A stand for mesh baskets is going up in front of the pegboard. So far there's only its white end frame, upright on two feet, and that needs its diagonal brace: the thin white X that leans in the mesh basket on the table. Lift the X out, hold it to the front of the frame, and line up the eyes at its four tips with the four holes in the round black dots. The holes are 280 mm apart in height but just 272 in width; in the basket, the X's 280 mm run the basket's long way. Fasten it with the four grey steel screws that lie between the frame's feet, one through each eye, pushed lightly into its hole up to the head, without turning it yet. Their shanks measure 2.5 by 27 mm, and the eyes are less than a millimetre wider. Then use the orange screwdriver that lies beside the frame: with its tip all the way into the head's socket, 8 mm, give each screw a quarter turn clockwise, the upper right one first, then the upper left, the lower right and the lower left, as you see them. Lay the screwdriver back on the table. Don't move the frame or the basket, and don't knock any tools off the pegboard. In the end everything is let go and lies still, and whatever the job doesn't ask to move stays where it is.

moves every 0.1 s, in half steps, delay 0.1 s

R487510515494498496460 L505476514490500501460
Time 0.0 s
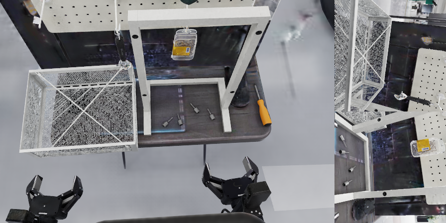C566 R540692303478521595597512519107e567644175 L427698294505512599599486496107e447646171

R472520532488496493460 L510452531480498503460
R470510536492496496460e532520540 L510440531486498503460e453480473
R468514540490494493460e543524552 L514464533482498505475e432490490
R457524546487490489460 L520490539470502506488
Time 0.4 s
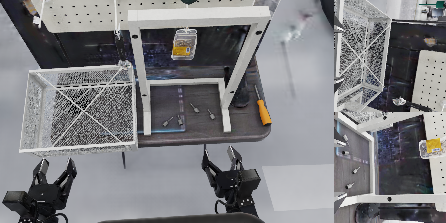C566 R535698309477531592597509521054e569648183 L428692300502528596599488502060e442645170

R453522553487492489470 L521488555470500504495
R455524554485494489486e516528577 L518486567472498506500e444530569
R455524554484494491500e521524585 L518488573474498505500e439536591
R455522556487490489500 L518490575474502507500
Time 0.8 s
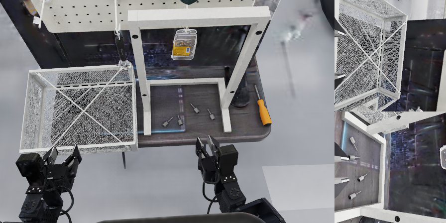C566 R526704319476544587597504525025e571653196 L432693310499552585599491507056e434649181

R457526554487492489500 L514494573472500506500
R461528556488494491500e497514588 L512494573474498507500
R469528550492496496500e507508583 L508506575484498503500e488518609
R479524545496496494500 L508516573494500500500e479506585
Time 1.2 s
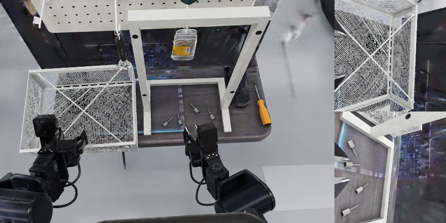C566 R519710329475553581596501528025e570656211 L435695322496568573600496509056e430655201

R482524535 L499526558494500504500
R487512519 L502514534
R491512514e518496535 L503514526
R493514518e524494541 L499522524498500500500e483494525
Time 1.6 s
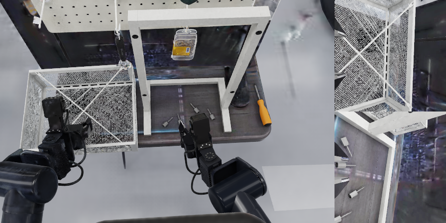C566 R516713334476554580596501529025e570656219 L434699330495570571600498509056e429656212

R497514520 L501522522e478494529
R493510514 L493516520498500502500
R493510510 L499514516
R495508510e511496525 L501510514
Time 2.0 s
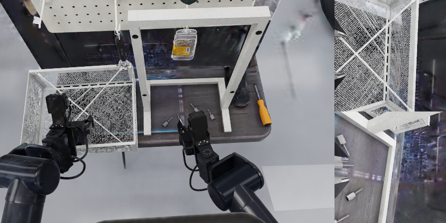C566 R516716337476554581596500529025e572655225 L434704334495571570600498509056e426655216

R496506508e517494527 L501510512498500500500
R499506510 L501510510e485494517
R496506508 L501508512e481492517
R496506506 L495508510
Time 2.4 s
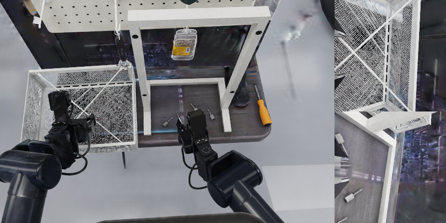C566 R515718338476554580596500529025e573655228 L434706336495572569600497509056e425655219

R496502504e507496514 L500504506
Re509496513
hold
hold
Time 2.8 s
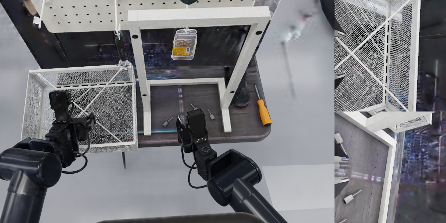C566 R514718339475554580596500529025e573654230 L434706337495572569600498509056e424654220

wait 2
R494512506498502500500 L495514514
R489524509 L492524528498502502500
R490518507 L497518522
R492516504500502500500 L497510520
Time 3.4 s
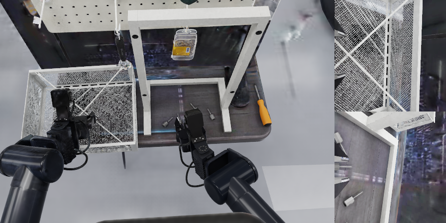C566 R514721340476555580596500528025e571654232 L433710340495572569600499509056e424654223

R492516506e497496522 L497516518
R492518504e501494526 L499516518
R498510506 L501508512e487494513
R498510502 L503506510e487494511
